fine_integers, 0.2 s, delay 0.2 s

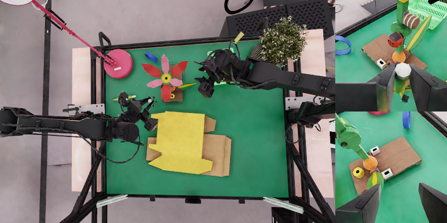R 176 -44 141, 19 70 -69, 88 -43 -20, 41. L 73 155 167, 60 -57 -56, -70 -72 -1, 15. Camera 0 1 854, 4 12 -99, -2 -99 -12
17625,-4372,14078,-21445,-12126,-7472,4069,7269,15496,16721,23202,-9445,12391,1456

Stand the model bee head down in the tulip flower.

18309,-5924,13721,-22832,-11683,-6637,3590,8308,12362,13146,23652,-8777,12522,0
